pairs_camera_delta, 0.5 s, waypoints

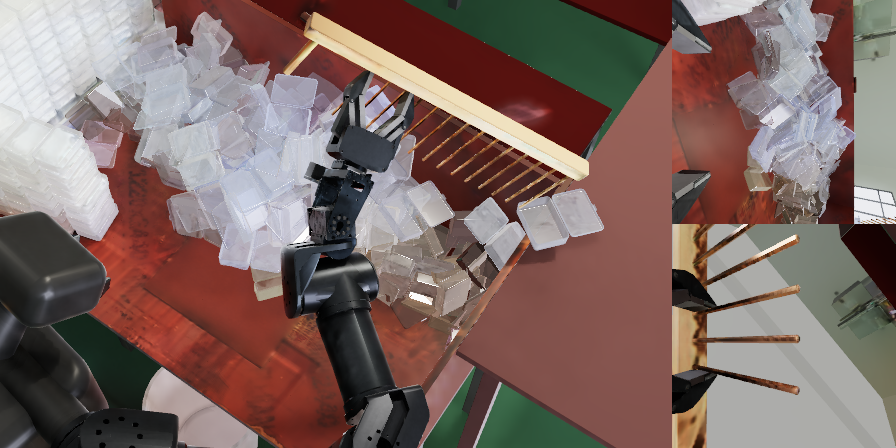R 73 -196 1192, 39 -92 5, -85 -38 -36, 61. L -430 64 1532, 74 -31 59, 62 66 -43, 107. Camera 1457, 0 -56 -83

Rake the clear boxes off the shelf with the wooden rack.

R: position x=-44 y=-27 z=+12 rotation rx=+0.3 ry=-1.2 rz=-0.2 grip=-41
